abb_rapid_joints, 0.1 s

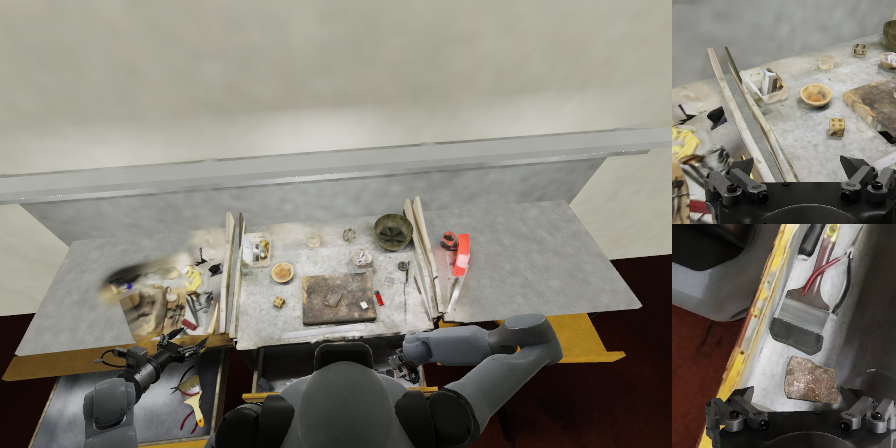R joints -165 -33 79 114 4 -36 -35, 260 -251 -124, 4 1 -100, 93 37 4, 90. L joints 134 -53 -111 -123 -51 34 49, 293 459 258, 75 -28 -60, -36 -93 -1, 90. Camera -89 4 1258, 63 0 -78, -3 -100 -2
T_ROB_R: MoveAbsJ [-165.3,-32.6,78.6,113.5,3.7,-36.1,-34.7], vmax, fine, tool0;
T_ROB_R: g_MoveTo 89.8;
T_ROB_L: MoveAbsJ [134.2,-52.5,-111.2,-122.8,-50.8,33.7,49.2], vmax, fine, tool0;
T_ROB_L: g_MoveTo 89.8;

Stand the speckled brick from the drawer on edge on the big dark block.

T_ROB_R: MoveAbsJ [-167.4,-35.0,78.2,110.5,4.8,-35.8,-32.4], vmax, fine, tool0;
